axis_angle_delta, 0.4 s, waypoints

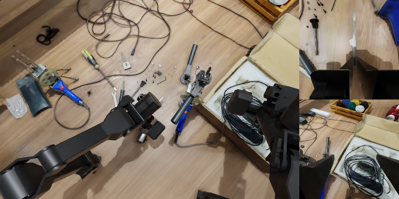R 345 -227 284, 75 0 -66, -1 -100 -1, 86. L 240 78 57, 33 -16 -93, -40 -92 1, 4. Camera 116 24 778, 25 8 -96, 30 -95 0

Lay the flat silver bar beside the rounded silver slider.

right position: 0.0 0.0 0.0
left position: -9.9 -4.7 -1.4; rotation: -0.04 0.06 1.00 22.1; gripper: 0.0
